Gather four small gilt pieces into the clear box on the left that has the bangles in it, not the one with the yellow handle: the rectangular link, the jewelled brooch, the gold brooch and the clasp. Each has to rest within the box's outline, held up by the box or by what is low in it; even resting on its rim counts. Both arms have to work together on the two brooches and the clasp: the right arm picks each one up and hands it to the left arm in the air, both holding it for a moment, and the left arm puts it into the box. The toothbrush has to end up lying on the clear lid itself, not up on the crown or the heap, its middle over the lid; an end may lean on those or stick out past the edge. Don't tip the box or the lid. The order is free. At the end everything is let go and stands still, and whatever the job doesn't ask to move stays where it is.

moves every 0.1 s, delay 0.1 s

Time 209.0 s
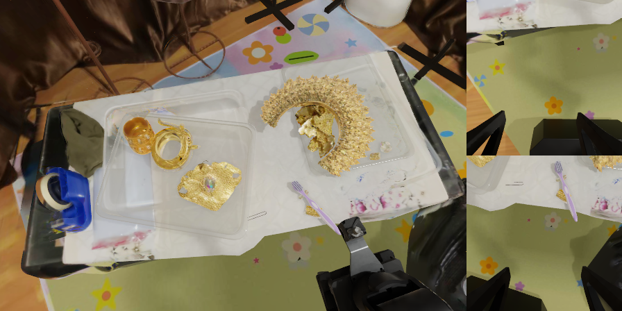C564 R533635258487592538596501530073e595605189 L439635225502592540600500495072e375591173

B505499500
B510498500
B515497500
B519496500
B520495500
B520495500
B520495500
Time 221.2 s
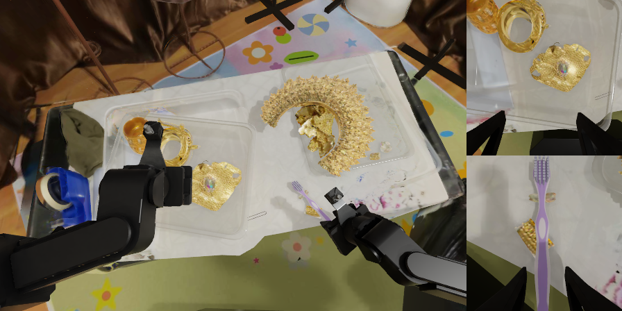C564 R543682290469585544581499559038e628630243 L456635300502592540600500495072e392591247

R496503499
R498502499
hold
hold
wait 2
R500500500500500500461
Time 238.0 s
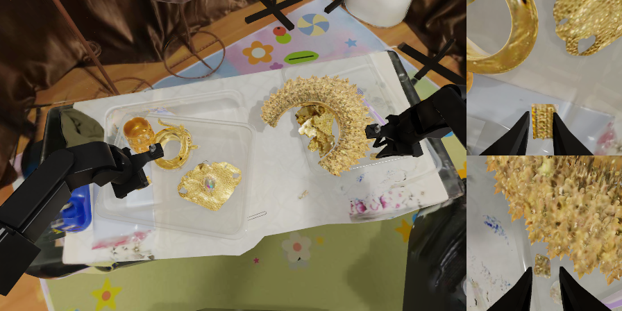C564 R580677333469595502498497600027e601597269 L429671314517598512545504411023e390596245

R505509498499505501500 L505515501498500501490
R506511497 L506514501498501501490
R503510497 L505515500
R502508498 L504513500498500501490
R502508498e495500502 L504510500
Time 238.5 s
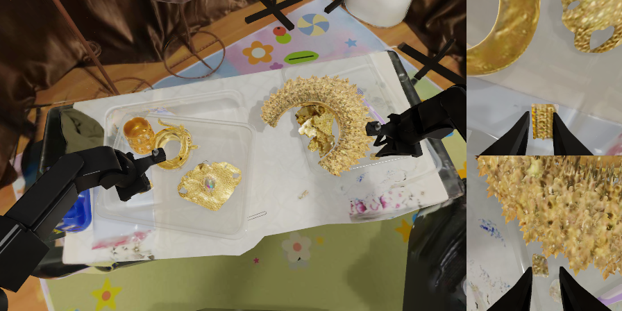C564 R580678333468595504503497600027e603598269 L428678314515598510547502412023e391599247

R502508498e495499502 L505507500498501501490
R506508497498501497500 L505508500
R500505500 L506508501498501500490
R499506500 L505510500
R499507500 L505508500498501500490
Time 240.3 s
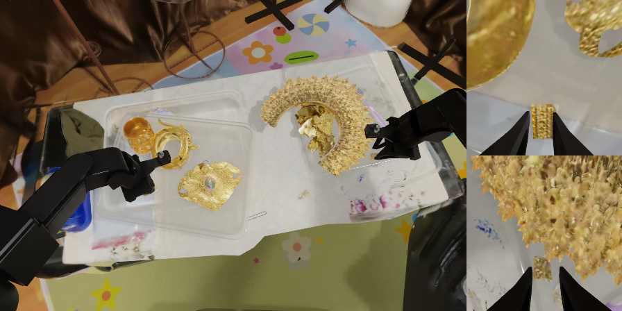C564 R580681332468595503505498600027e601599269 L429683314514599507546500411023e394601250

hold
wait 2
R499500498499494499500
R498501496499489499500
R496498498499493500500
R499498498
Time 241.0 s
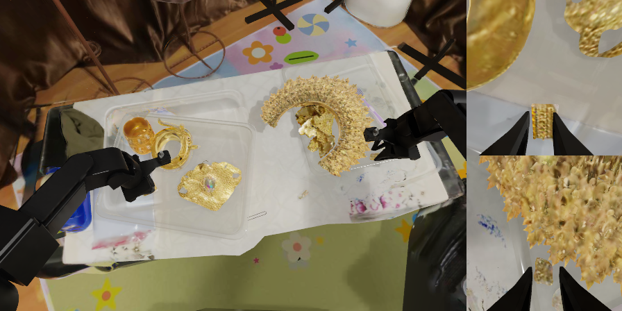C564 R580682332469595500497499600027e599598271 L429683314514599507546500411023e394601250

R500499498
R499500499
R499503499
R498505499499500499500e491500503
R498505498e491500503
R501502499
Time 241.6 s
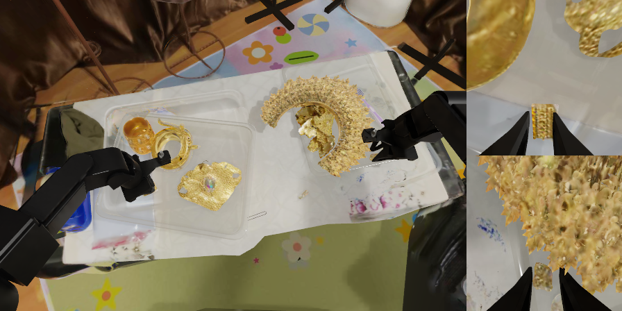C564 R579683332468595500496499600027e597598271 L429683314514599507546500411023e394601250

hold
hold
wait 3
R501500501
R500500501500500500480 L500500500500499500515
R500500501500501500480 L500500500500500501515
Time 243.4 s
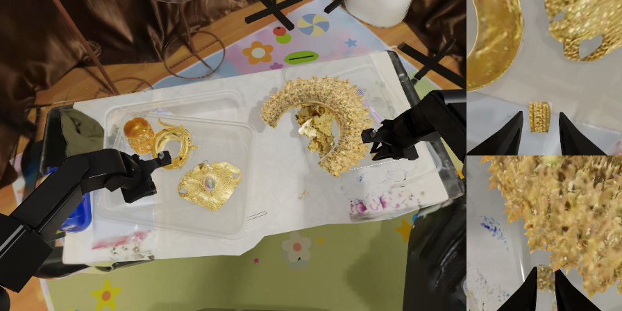C564 R579681331468595499495500600017e596597271 L433677314519597513541504409036e391599247

R485462494501501520490 L530473502514513492500
R480470488499500521490 L530475501514513492506
R479471488499500521490 L529475500514512492506
R480470488500500521490 L529476500513512492505
R482470489500500520490 L529477500513512492500
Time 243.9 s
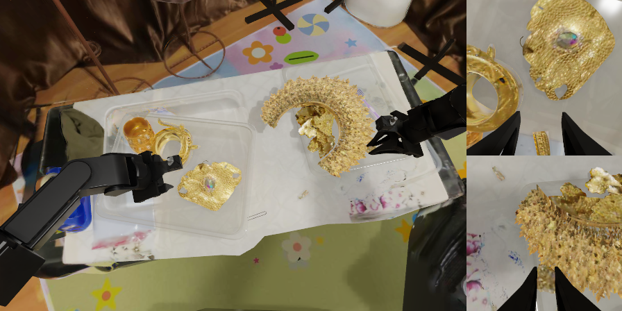C564 R570666328440580500497497600017e606593266 L448666314538588529522522405042e388598243

R481471488499500521490e517495490 L528478500513512492500e497508495
R480470489499501521490e515496491 L528480498512512492500e497510496
R484475486499500518490 L528482497512512492505
R485471487500500519490 L528480499513512493505
R483469487500500521490 L531479499512513492500
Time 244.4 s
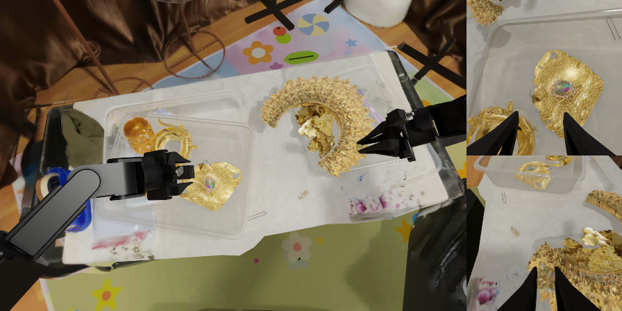C564 R558653324416554501499497600017e613593262 L463655314557574536505541409046e387601242

R481471487500500520490 L531480500512513492500
R481475485498500520490 L533480500512513492500
R482475484498500520490 L534480499512513492500
R482473485499500521490 L533480499513512492505
R482473484499499521490 L532481499512512492505
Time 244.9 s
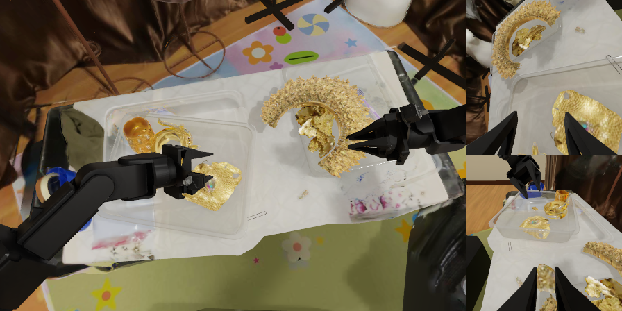C564 R547639320402522503502497600017e618596259 L477646314575556536493560420048e389603244

R482473485499500521490 L533481498512513492505
R482472485499500520490 L533480500513513492500e510513512
R483472484499499520490 L532480499512513492500e511514513
R483472484499499521490 L532480499512513491500
R483473485499500520490 L531480501512512492500
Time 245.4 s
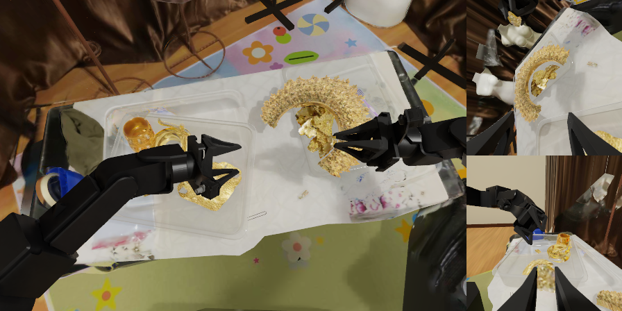C564 R536626316401486504504498600017e620602258 L492636312589536527487578438054e393607249

R482475484499499518490 L530481502512511492505
R481480487500498513490 L530482503512511492506
R480486490500498508490e495512503 L529482503511511492500
R478490493500498504490e493510504 L528482504512511492500
R481493494501498503490 L528481505512511492500
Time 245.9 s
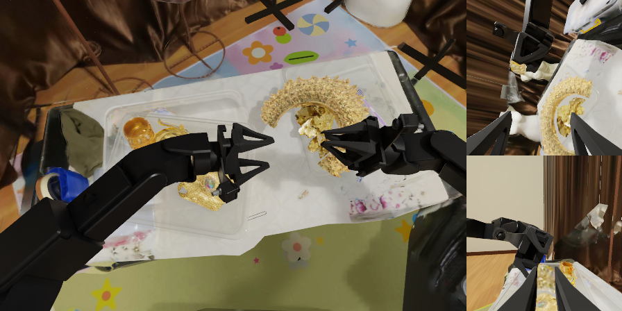C564 R528619313406466505506500600017e620607258 L508626310598518511487591461059e401610257

R488493495501498502490 L516489506506506495500
R495494496 L514490506506505496500
R499495497 L513487505508506496500
R499495497 L514488507506504496500
R499495497 L515491505504502497500e513506509
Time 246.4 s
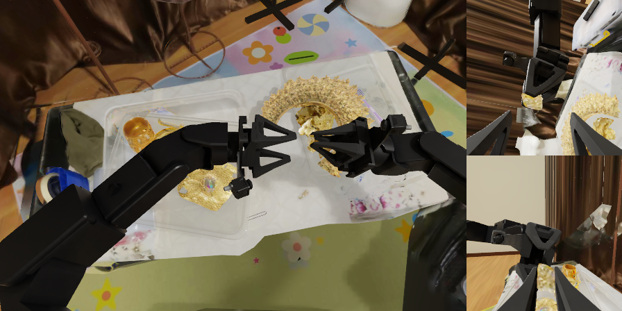C564 R524618312406466504505500600017e618609259 L518621310600508498492596474059e408612263

R499495497 L511494505503501498500
R499495497 L510494504
R500497498 L507500504
R500498499 L506501504
L506501504
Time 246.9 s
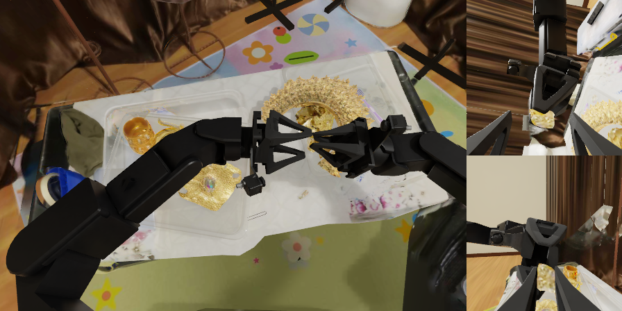C564 R524618311406465503504500600017e618609259 L523618310600506495493597478059e413613266

L508501503
L508501503
L505501503
L502501504
L500501504
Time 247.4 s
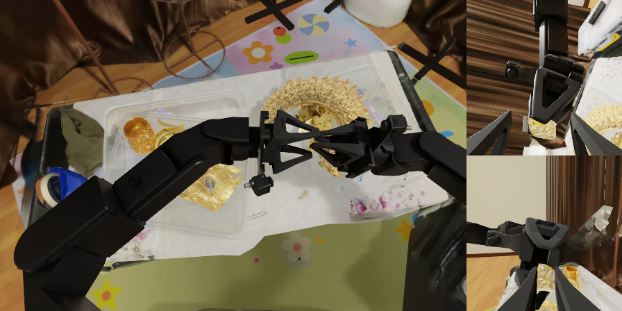C564 R524618311406465503504500600017e618609259 L526618309600505495494597478059e415614267

L500501504
L500501503
L500501503
L500501503
L500501502
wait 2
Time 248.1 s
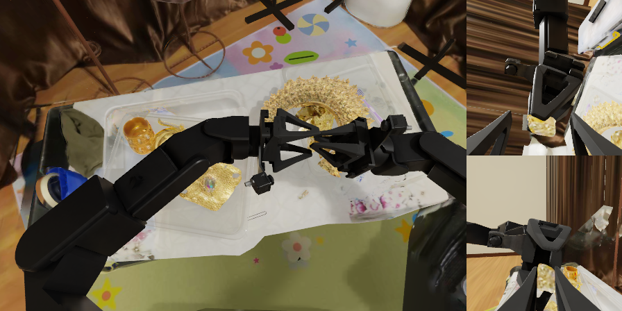C564 R524618311406465503504500600017e618609259 L526619311600506496494597478059e415614267

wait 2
L499499501
L499498503
L499499503
L499498502
L500498500501501500460
L500498500501501500460
L501497500500500500466
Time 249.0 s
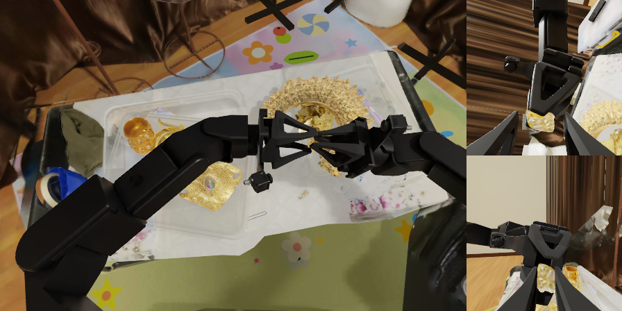C564 R524618311406465503504499600017e618609259 L526619311600505496494597478036e415614267

L501497500500500500485
L501498499500500500485
L500499499500500500485
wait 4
R500500500500500500515
R500500500500501500515
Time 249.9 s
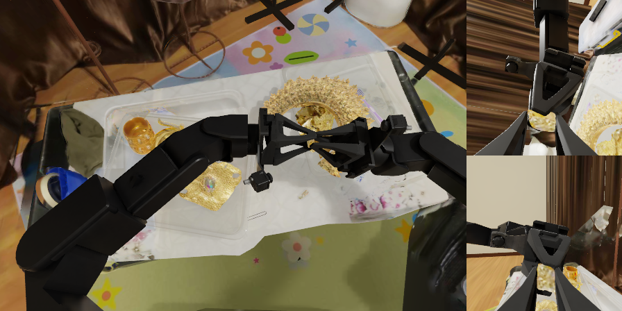C564 R524618311406465503504499600018e618609259 L526619312600505496494597478025e415614267

R500500500500501501512 L500501500500500500488
L500500500500501500489
L500500499500501500489
hold
hold
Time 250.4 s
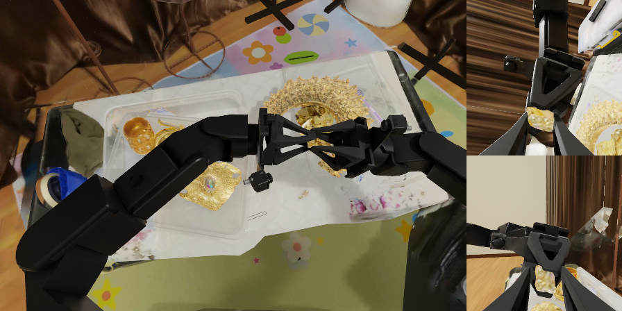C564 R524617311407464503504499600031e618609259 L526619311600506496494597478023e415614267

R510507502499501497500 L489501500501499502490
R520512503498503495500 L479503500501498504490
R528518509497506490500 L469509498500498509490
R529522511495506486500 L463514497500498513490
R520516508497503488500 L473509496500499511490
R520512511498503488500 L475510496500500512490
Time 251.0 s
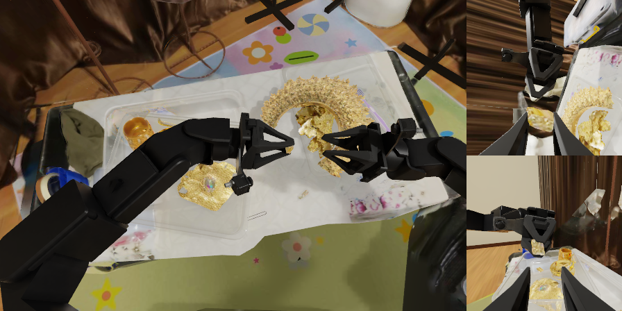C564 R532625312403477509509505600031e623607255 L515624311598518498482596477023e408610263

R523514515498505485500 L472515494499501514490
R523513515498506487500 L474511496499500511490
R525513515498506488505 L472512498500499512490
R524516515497505485505e506491495 L471515495500500514490
R523512514498505488500 L474510496500500511490
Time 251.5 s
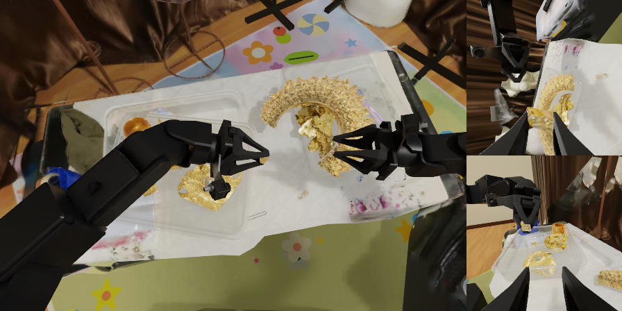C564 R539633315401500514514509599034e625602253 L503632310592540496461589476023e403604259

R525511515499505489500 L472511497499499512490
R526514515498505485500 L471515496499500514490
R523511515498505488500 L475511496499500511490
R525511515498506488500 L473511497499499511490
R527516515497506485500 L470515496499500514490
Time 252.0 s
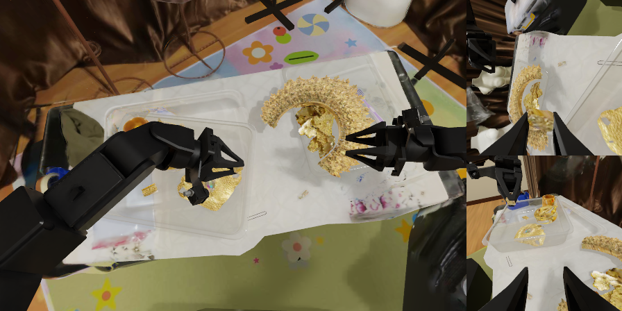C564 R548641319404522518521511597035e626599253 L490640308581559495442578474023e399598256

R524512513499505488500 L474511496499500511490
R525510515499505488506 L474511496499500512490
R527516515497505485506 L471515495499500515490
R524511515498505488500 L475511496499499511490e495497494
R522510515499505488500 L474512496499499511490e495498494
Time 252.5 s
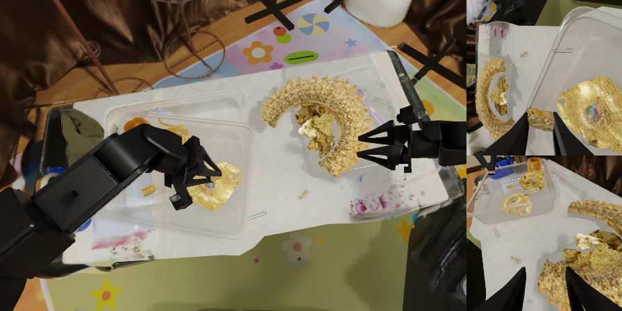C564 R558650323413544521529511595040e625595253 L477648307564576494425561473023e398593254

R522514514498504485500 L472515495499500513490
R518511513498504488500 L476514494498500511490
R516510514498504488500 L474511495499500511490
R518513514497503485500 L469513496499500514490
R516510514499503488500e493499506 L474512495498499511490
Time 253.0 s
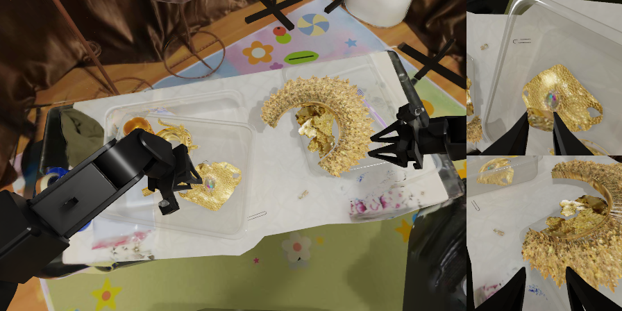C564 R569659327428566522537510592040e623592255 L463657306544590492413540473023e397591253

R517509515499504488505e493500506 L475513495499500511490
R520513515498504487505 L470514496499500514490
R516511513498504489500 L475511495498499511490
R517514513498504487500 L474512495498499511490
R519515512497503486500 L471513496499500513490
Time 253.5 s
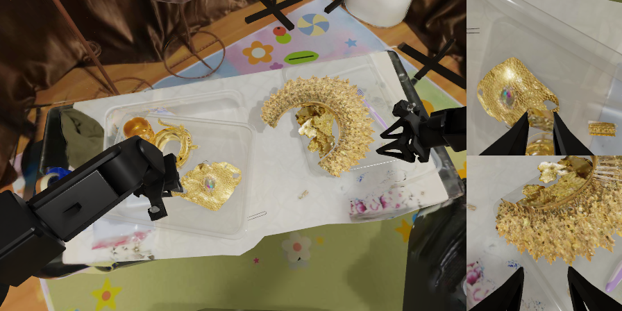C564 R577664331443579522543507590044e620592257 L452664304526596491407523472023e398589253

R516513512498503488500 L476512496499500510490
R515510512499503489500 L484507497499499507490
R515510510498503489500 L487503499500499505490
R513509511499503490500e492507506 L490502500500500504490
R510507510499502493500e494508504 L492501500500500503490
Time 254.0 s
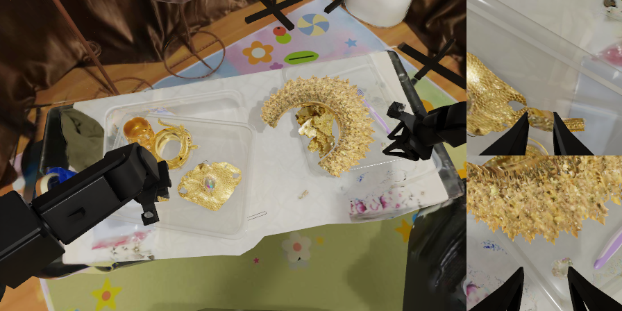C564 R585671334461590519548503588044e615592261 L443670303512599489404508472023e398588254

R506504508500502496500 L493500500500500503490
R506507506499502495505 L496498501
R504505505499501495505 L498497502
R504505506499501495500 L499497502
R506507504499501495500 L498498501
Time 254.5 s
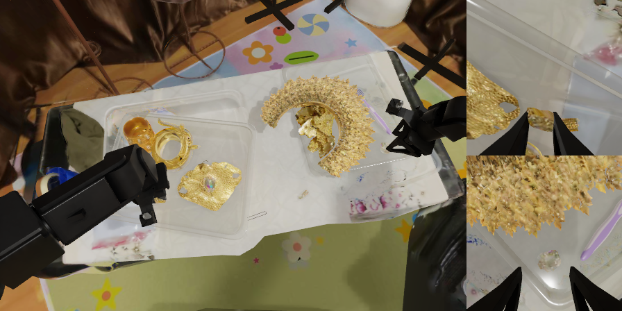C564 R588672336468593519550500586048e613594262 L441670302509599489404505472023e398588254

R506507504499501496500 L498498501
R505505502499501497500 L498498501
R502504502 L499498502
R501503501
R501503501
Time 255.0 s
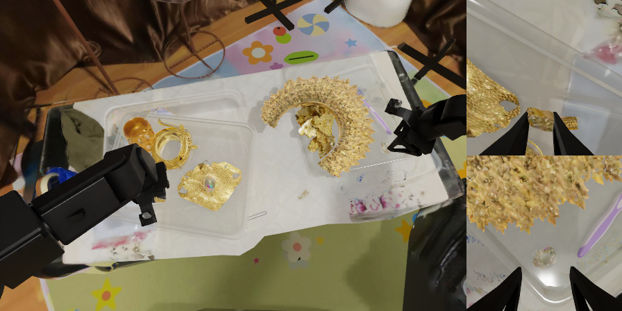C564 R589673337471594518551499586049e612594263 L441670303509599489404505472023e398588254

R500502501
R500502501
R500502501
hold
hold
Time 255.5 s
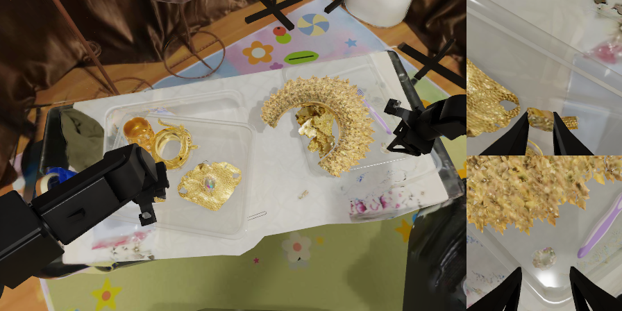C564 R589674337472594517551499586049e611594264 L441670303509599489404505472023e398588254

hold
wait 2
R499508500 L500507499499499500490
R498516499499501499500 L500515499498499501490
R498519498 L500521498497499501490
R497513499 L503525496496499501490
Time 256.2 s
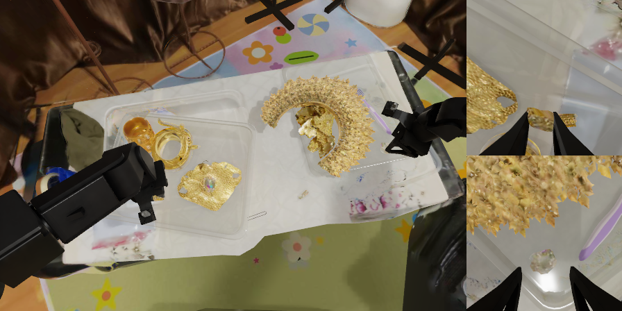C564 R589678337473595517552499585049e610596265 L439671304508599490404505471023e399588254

R499507501500500499500 L503522496496499501490
R501503502 L503516497
R500506501 L503514497
R500508501499501499500e499509501 L503514496497500500490
R499509500e499509501 L504514496497500500490
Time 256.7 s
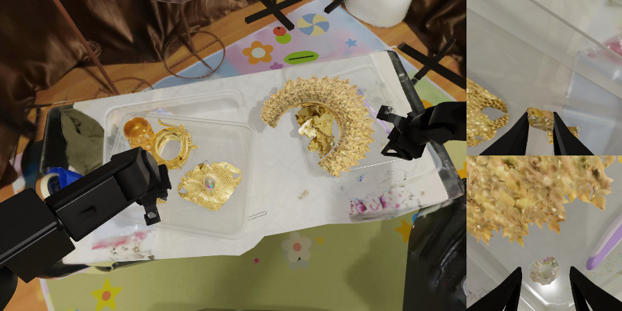C564 R589682338475595516552499585049e608599266 L439678304506599488405502469023e401592257

R496504501 L504511497
R498501501 L504511496497500500490
R498502500 L503512496497500500490
R498501500 L504512496497500500490
R498501500 L503509495
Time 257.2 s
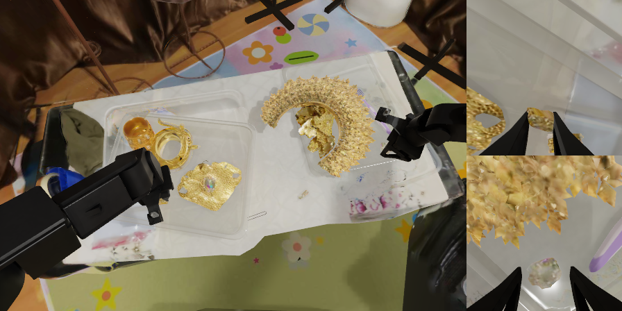C564 R589683337475596516553500585049e608600266 L439680304505599486405500469023e402593258

R498502499 L503507496
R498501500 L503506496
R498501499 L504506496
R498501499 L504506495
R498501499 L503504497
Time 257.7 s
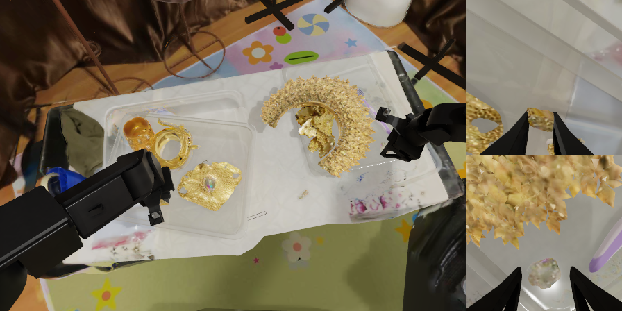C564 R589683338475596516553500585049e608601266 L440682303505599485405500469023e402594259

L502502498
hold
hold
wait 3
R500501500500500500468 L500500500500500500515
R500501500500500500468 L500500500500500500515
